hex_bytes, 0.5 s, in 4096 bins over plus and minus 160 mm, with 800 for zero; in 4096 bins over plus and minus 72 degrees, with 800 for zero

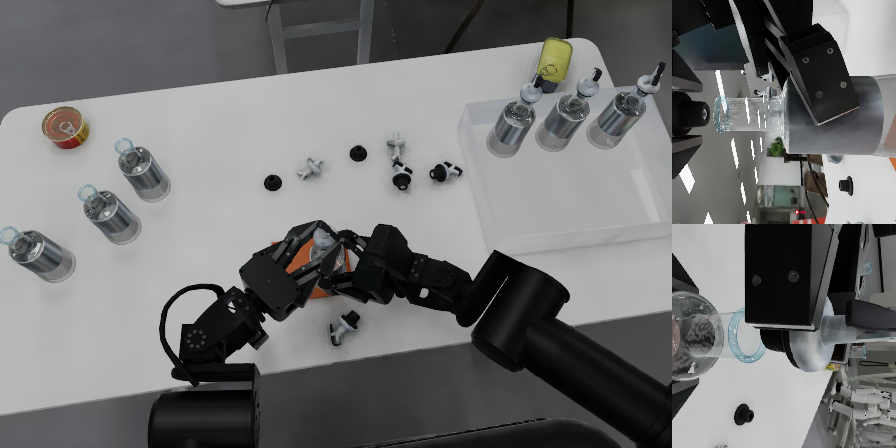R -18 796 258, -84 42 35, 38 0 92, 58. L -18 691 251, 70 7 71, -71 1 70, 34. Camera 879, 0 93 37, 100 0 0

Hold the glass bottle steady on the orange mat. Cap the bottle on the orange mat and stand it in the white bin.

800800800800800800D6385E7FA806800800800FFF
